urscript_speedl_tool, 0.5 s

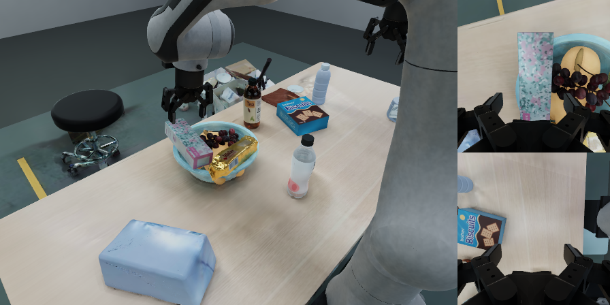R 458 325 829, -1 100 0, 62 0 -78, 85. L -118 452 697, -13 99 -6, 83 14 53, 85. Camera 639, 0 64 77, 100 0 0

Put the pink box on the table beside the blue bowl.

speedl(in_tool([0.000, 0.000, 0.000, 0.00, 0.00, 0.00]), a=5) # right
rq_move(0) # right
speedl(in_tool([0.002, 0.003, 0.133, 0.03, -0.01, 0.00]), a=5) # left
rq_move(12) # left
